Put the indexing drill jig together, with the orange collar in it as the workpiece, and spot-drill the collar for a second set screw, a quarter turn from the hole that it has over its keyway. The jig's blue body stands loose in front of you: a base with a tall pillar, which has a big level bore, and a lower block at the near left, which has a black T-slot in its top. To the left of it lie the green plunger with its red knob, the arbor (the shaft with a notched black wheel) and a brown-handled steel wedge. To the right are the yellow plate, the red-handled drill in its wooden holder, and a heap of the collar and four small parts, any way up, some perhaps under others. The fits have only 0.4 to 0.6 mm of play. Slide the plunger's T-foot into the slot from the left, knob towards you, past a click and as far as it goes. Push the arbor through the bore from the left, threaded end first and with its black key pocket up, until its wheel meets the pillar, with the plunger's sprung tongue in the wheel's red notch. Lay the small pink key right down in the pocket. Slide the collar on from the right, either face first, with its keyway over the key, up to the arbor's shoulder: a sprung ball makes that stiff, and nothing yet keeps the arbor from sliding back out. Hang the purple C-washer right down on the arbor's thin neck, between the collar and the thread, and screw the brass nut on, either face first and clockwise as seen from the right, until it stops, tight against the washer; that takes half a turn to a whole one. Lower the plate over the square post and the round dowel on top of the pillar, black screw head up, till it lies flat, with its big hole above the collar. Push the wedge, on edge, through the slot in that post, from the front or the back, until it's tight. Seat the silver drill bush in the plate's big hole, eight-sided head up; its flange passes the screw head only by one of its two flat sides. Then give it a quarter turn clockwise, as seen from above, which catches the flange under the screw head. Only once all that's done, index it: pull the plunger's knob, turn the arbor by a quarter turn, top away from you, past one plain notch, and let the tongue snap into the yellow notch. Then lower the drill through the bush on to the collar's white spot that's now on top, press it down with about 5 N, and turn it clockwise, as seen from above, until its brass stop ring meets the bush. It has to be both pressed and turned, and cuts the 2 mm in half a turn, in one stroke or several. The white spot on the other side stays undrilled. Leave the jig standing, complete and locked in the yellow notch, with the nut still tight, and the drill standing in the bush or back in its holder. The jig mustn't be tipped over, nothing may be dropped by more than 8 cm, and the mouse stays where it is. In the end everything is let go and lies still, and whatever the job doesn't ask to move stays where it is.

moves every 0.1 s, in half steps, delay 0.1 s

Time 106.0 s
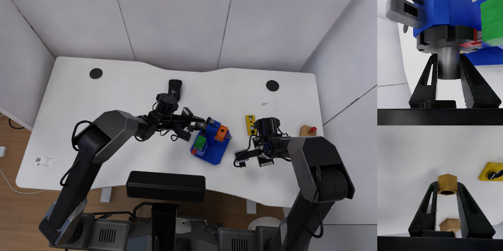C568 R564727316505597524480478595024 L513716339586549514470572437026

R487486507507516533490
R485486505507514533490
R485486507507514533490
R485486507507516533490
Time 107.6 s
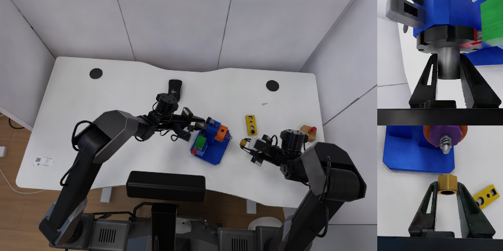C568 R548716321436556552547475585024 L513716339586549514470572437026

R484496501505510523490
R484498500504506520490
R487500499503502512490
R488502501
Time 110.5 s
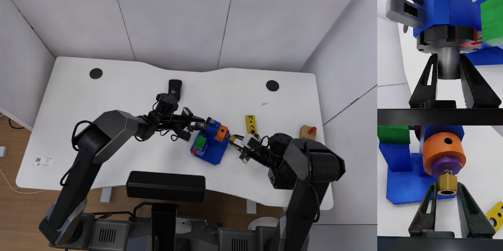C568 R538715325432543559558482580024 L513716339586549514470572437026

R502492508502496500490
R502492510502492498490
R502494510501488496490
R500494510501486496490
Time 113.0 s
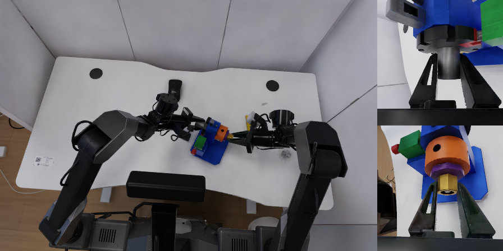C568 R536716326413546517539545580024 L513716339586549514470572437026

R497500503
R497500503
R497498503
R497498503
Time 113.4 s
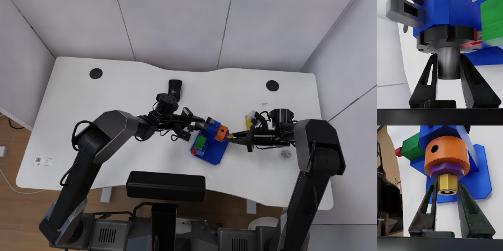C568 R536716326412544515538550578024 L513716339586549514470572437026

R497500503
R497500503
R497500503
R497500503
R497498503
R497500503
R497500503
R497500503
R498500502504498499519
R498500500504498499519
R500500498502498500512
R503502495
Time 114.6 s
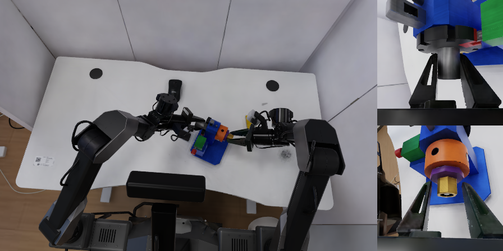C568 R536715327411544515537548579040 L513716339586549514470572437026

R505502497509502502500
R508500498517502502500
R507500494526502505500
R507498496534502505500
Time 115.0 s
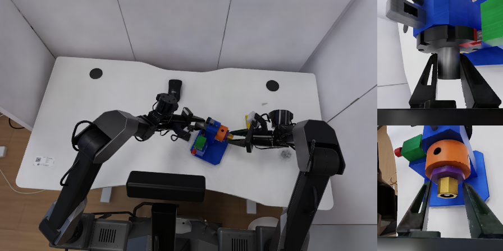C568 R535715327410540518536542584041 L513716339586549514470572437026

R507504494532502505500
R507506492530502506500
R507506494532502507500
R508508492532502507500
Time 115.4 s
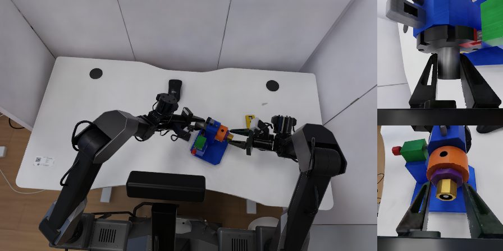C568 R535714327409530528534520592041 L513716339586549514470572437026

R509508494532502505500
R507508494532502505500
R507508494528502504500
R507508494523502503500
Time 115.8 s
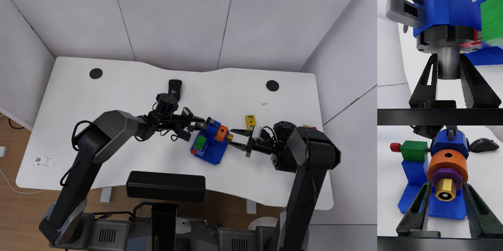C568 R536714327407517533533499594041 L513716339586549514470572437026

R507506496552496486500
R505508497585490469500
R506504499593490465500
R506502501593490465500
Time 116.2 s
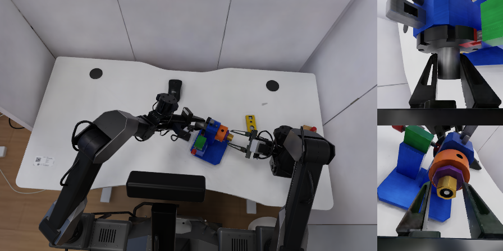C568 R536714326407513535524451584041 L513716339586549514470572437026

R506504499595488465500
R506504499592488463500
R506504501592490463500
R506504501593490465500
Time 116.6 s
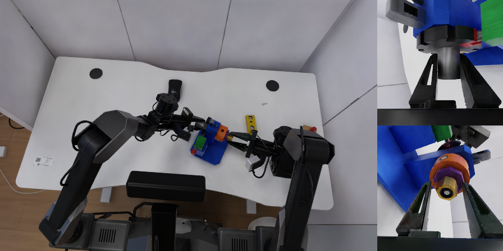C568 R536715326407513534498404529041 L513716339586549514470572437026

R506502501553496480500
R507502503509502496500
R506504501
R506504501
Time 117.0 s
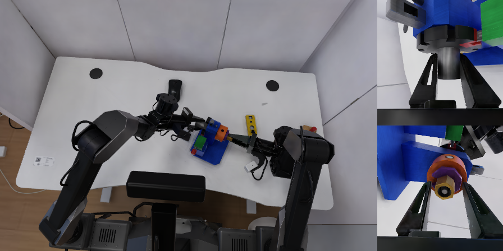C568 R536714326407512535486401496041 L513716339586549514470572437026

R506504501
R506504501
R504504499
hold
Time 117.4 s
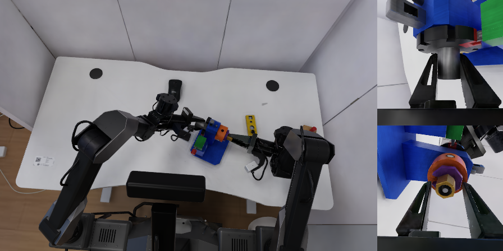C568 R536715326407512535486401497041 L513716339586549514470572437026

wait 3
R500500502
hold
R500500502502500500476
R502500502502500500476
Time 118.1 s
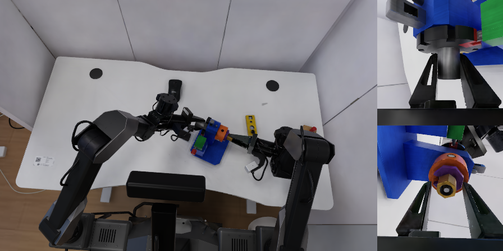C568 R536715326407513535486401497036 L513716339586549514470572437026

R500500502500500500487
R500500502500500500492
R500500500500500500492
R500500500500500500492
R497500503
R493500504
R495500503462504512490
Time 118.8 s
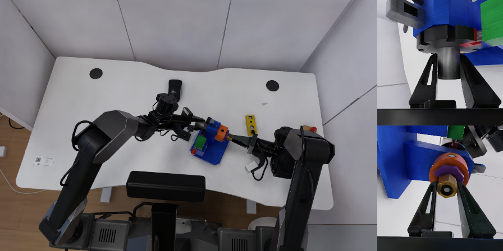C568 R536715326407513535486401498025 L513716339586549514470572437026

R497500505422510527490
R497500505409514532490
R497502505411514532490
R497502505411514532490
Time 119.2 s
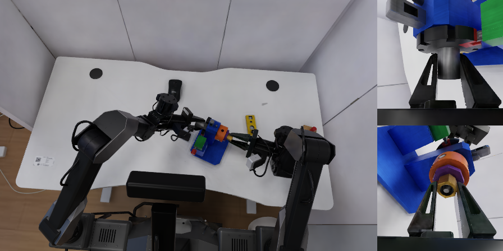C568 R536715326407513535507414551025 L513716339586549514470572437026

R497502505411514532490
R499502504411514532490
R498502502409514534490
R498502502409514534490
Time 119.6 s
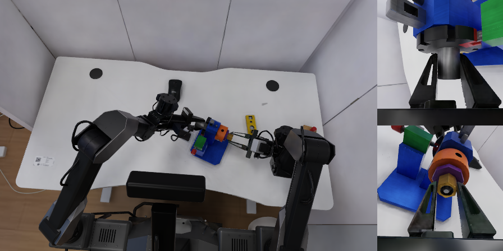C568 R536715326407513535530471591025 L513716339586549514470571437026

R498504502409514532490
R498504502409514532490
R498502502409514532490
R498502502411514532490
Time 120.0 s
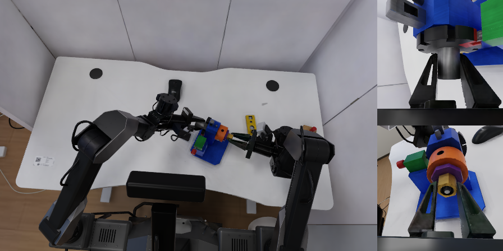C568 R536715327407512535537543583024 L513716339586549514470572437026

R498502502409514534490
R498502502409514534504
R498502502411512532500
R498502502409514532490
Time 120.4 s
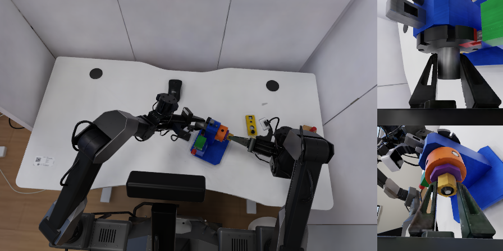C568 R536715327407512535523592531024 L513716339586549514470572437026

R498502502407514533490
R498502502449508517490
R498502502486502503490
hold
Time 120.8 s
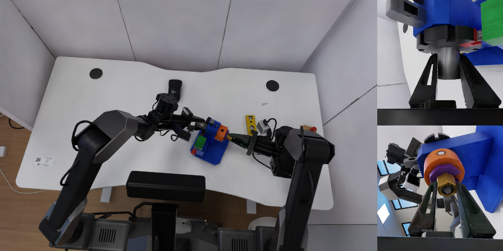C568 R536715327407512535507598484025 L513716339586549514470571437026

hold
hold
hold
hold
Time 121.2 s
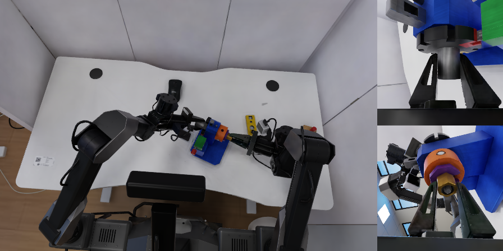C568 R536715327407512535507598483025 L513716339586549514470571437026

hold
hold
hold
R498500500500502500518
R500500500500502500518
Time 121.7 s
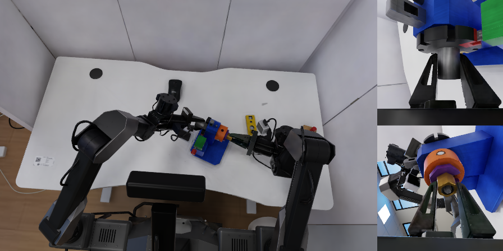C568 R536715327407513535507598482027 L513716339586549514470572437026

R501496494504496501511
R501494496
R502494498509498496500
R502492500516496490500
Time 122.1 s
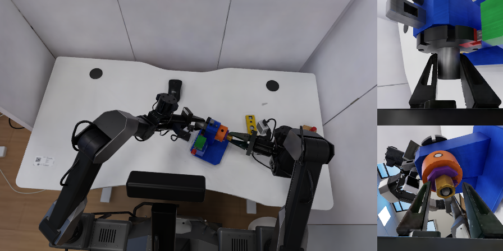C568 R536716327407514535508598482041 L513716339586549514469572438026

R500490500521494485500
R500490500527492482500
R500490500529490481500
R500492500529490483500
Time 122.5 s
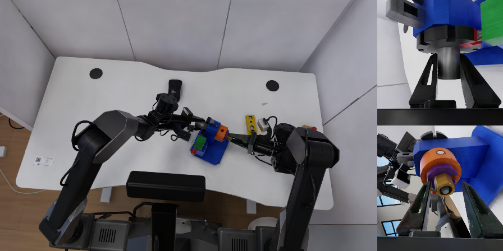C568 R536716326408519533520598499041 L513716339586549514469572437026

R500492502529492481500
R498494500529492481500
R498490500531490481500
R498492500532490479500
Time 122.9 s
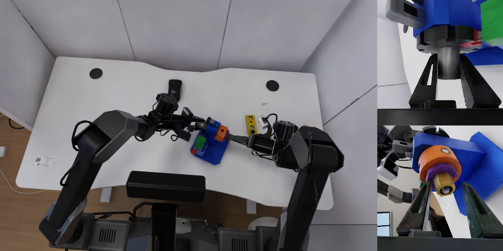C568 R536716326409526532534592520041 L513716339586549514470572437026

R500492502532490479500
R500492500532490479500
R500494500532490479500
R498494500533490481500
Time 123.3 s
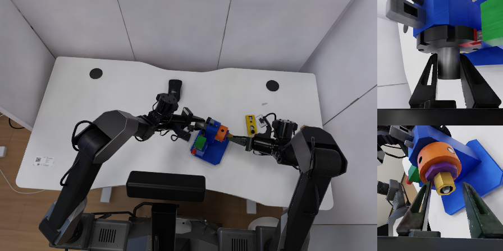C568 R536716326412534532546578543041 L513716339586549514470572437026

R498494500533490481500
R499496496534490478500
R500494498532490479500
R498494498532490479500
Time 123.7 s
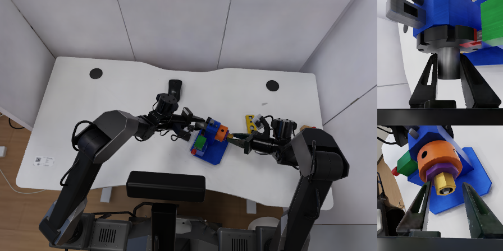C568 R536716327416541535554557563041 L513716339586549514470572437026

R498494498533490481500
R497494497535490480500
R500496498534490478500
R498494498532490479500
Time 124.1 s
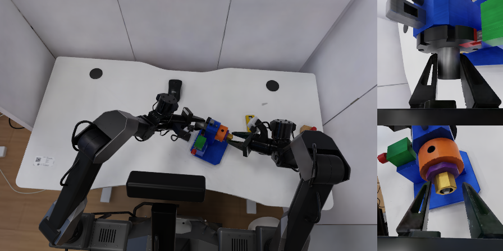C568 R536716327420546539556531577041 L513716339586549514470572437026

R498494498532490479500
R498494498534490478500
R497494497533490481500
R499494496531490481500
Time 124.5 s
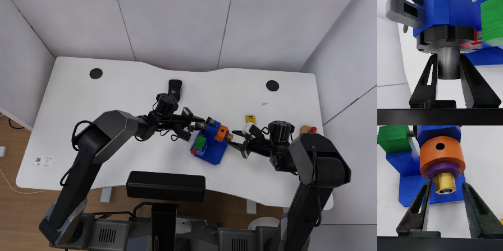C568 R536716327426549545553503585041 L513716339586549514470572437026

R499496496529492481500
R498494498529492481500
R497496497529490483500
R497496497527492484500
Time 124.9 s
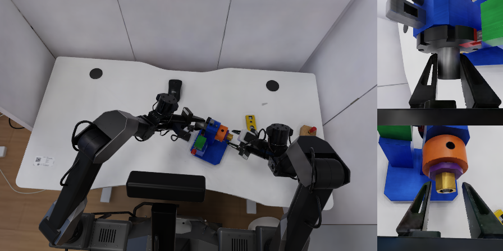C568 R537716327430550551546478586041 L513716339586549514470572437026

R499500496521494485500
R497500495518494488500
R497498497511496495476
R497500497504498499476
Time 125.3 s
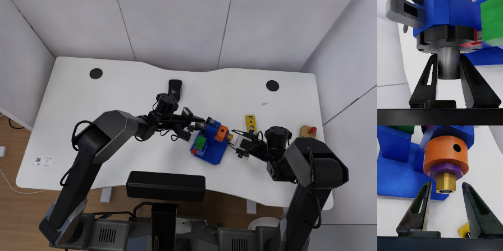C568 R536715327433550555539461583035 L513716339586549514470572437026

R500498498500498502487
R500498498500500502493
R500498498502500500493
R500498498502500502493
R500496500491500506490
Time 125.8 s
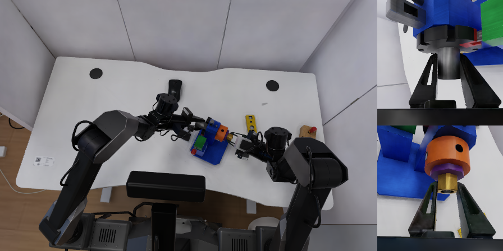C568 R536716327433550555539460583024 L513716339586549514470572437026

R502494502480500511490
R500494500471500517504
R500496500467500517500
R500496502467500517490
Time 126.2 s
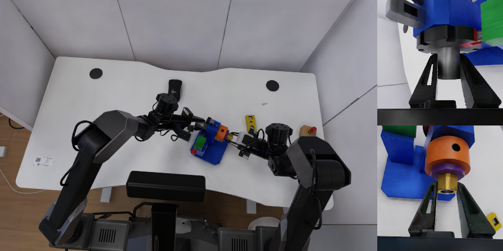C568 R536716327429552548541476588024 L513716339586549514470572437026

R500498502465500518490
R500498502465500518504
R500496500465500518500
R500496500465500518490
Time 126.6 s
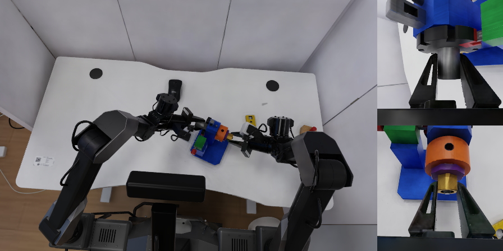C568 R536716326423554535542502591024 L513716339586549514470571437026

R500498500464502520490
R500498500462502521504
R500498500461502519500
R498498500461502519490
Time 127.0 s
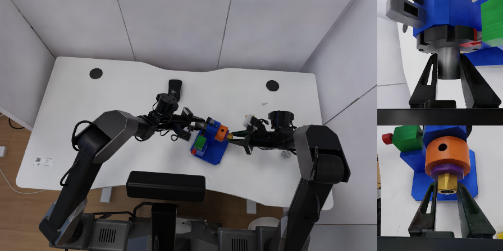C568 R536715326417552522540527587024 L513716339586549514470571436026

R498498500464502520490
R500498500462502521490
R500498502461502519490
R500498502461502519490
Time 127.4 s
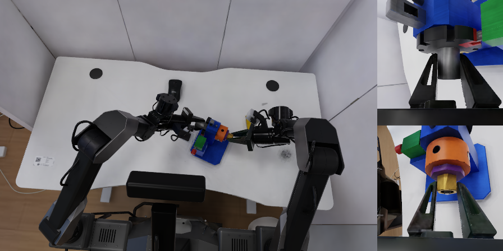C568 R536715326412546510536551578026 L513716339586549514470571437026

R500498500461502519490
R500498500465502518490
R500500500470502515490
R498500500482502510490
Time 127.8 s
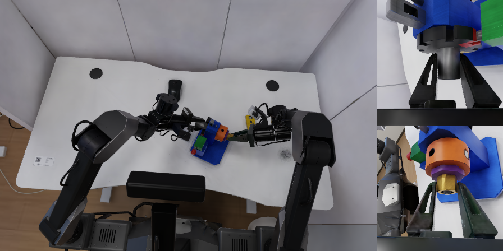C568 R536715326407538501529570565027 L513716339586549513469572437026

R500500500491502504490
hold
hold
hold
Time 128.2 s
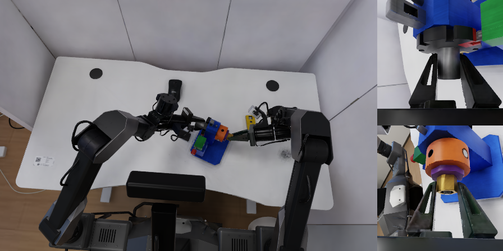C568 R536715326407535499528574561027 L513716339586549513469572437026

R500500500504498501516 L500496500500500500516
R500500500515494501516 L500494502502500502516
R500502502522492499511 L497498503500498502512
R501502504524492499500 L493512504
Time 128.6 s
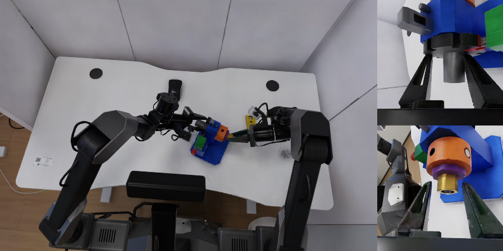C568 R536715326406535499526571565040 L514713339587547513470573439041

R501502504516496499500 L493514504
R501500504506498499500 L491514504
L491514504
L493512504
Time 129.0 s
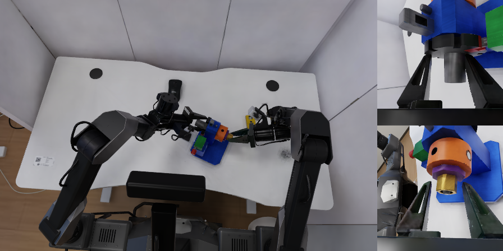C568 R536715326406535499524566571041 L514713339587547513470574439042

L493512504
L494512501
L494510499
L496510499
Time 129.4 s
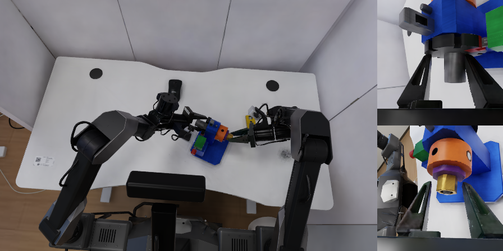C568 R536715326406535499524566571041 L514713339587547513470573439042

L496508501
L498506500
L498506498
L498504498
hold
R516496500 L483494496
R533490501500502500500 L465486491
R542492505499510494511 L443484492493490497500
R541496507500516490511 L431482495489480496500
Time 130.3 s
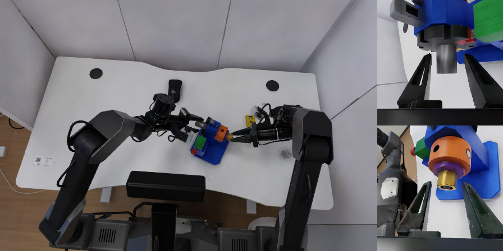C568 R539714326407536499525565572043 L509714338586549514470571436042

R528498506501518485506 L425492492485474495500
R520502506502520483500 L424498490483472496500
R511502502502512489500 L447498491489482498500
R513504501501514487500 L447500491489482498500
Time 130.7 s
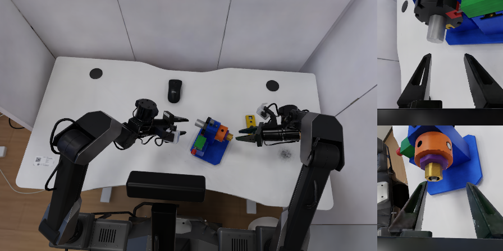C568 R544715329411545510539561569051 L496714336584549522483563424042

R518510506500522482500 L437504491485474495500
R515504503503516485500 L447506493489480498500
R513502503503516485500 L447506491489480498500
R516510507500522482500 L436506489485474495500
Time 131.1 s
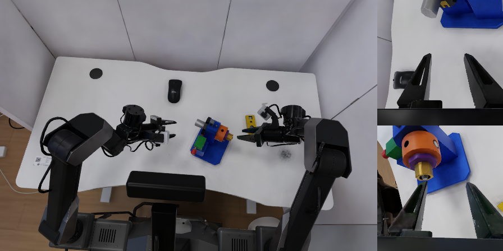C568 R547717330419555521554555564051 L486716334581550530496556417042

R511506502501516485500 L447506491487482499500
R511504502503516485500 L445506494487480499500
R513510505502522481500 L437506491485474495500
R508506500501516485500 L447508491487482499500
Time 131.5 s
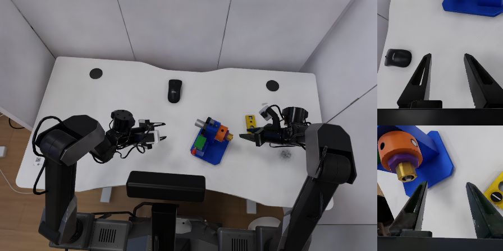C568 R551719333431564533569547555051 L475717333577552537510547412042

R508506500501516485500 L445508492487480499488
R516510507500522480500 L437506491485474497488
R509506502501514485500 L449506491487480499493
R507506503501514487500 L447504491487480499500
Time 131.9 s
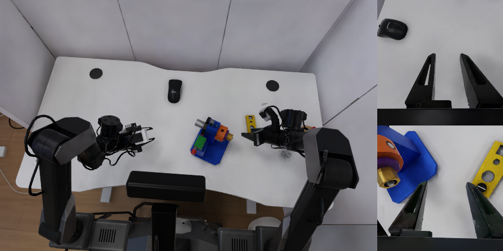C568 R554721334445572542582537545051 L464720331572555542524537410031

R515512505500522482500 L437504491485474497500
R508508500501516485500 L447504493489480498500
R508506500501516485500 L445504492487480497500
R515510505502522479500 L436506487483474496500
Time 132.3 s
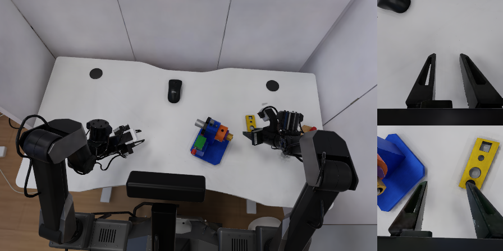C568 R558723336459577549590526534051 L454721329566559547538527412031

R507506503501514485500 L449502493489482496500
R504510501499514488500 L449504493489482498500
R515514505500522482500 L438508489483476498500
R508512500499514486500 L448506489485480497500
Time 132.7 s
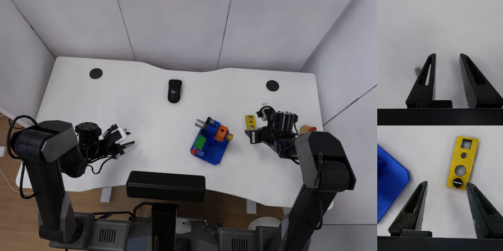C568 R561724338477581555597514520051 L443723327560562550551518416031

R506514501499514486500 L446504489485478497500
R513516503500520484500 L438506489485476497500
R504514501499512488500 L449504491487480499500
R498514502499506494500 L456502495489482498500
